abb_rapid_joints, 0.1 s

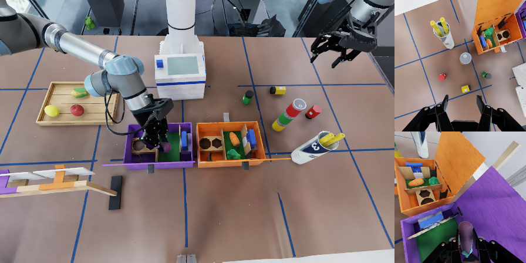R joints 36 -54 88 -54 92 2, 602 -84 159, 52 32 -80, 82 -44 36, 35. L joints -65 -83 -137 -74 -131 -14, 367 514 316, 1 0 -100, -36 -93 0, 75. Camera 850 -8 793, -43 7 -90, 7 100 5
T_ROB_R: MoveAbsJ [36.5,-53.9,87.9,-53.7,91.8,2.4], vmax, fine, tool0;
T_ROB_R: g_MoveTo 34.7;
T_ROB_L: MoveAbsJ [-65.3,-83.4,-136.9,-74.1,-130.5,-13.8], vmax, fine, tool0;
T_ROB_L: g_MoveTo 75.1;

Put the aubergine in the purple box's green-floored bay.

T_ROB_R: MoveAbsJ [35.9,-53.1,87.4,-53.4,91.0,3.1], vmax, fine, tool0;
T_ROB_R: g_MoveTo 0.0;
T_ROB_L: g_MoveTo 75.0;
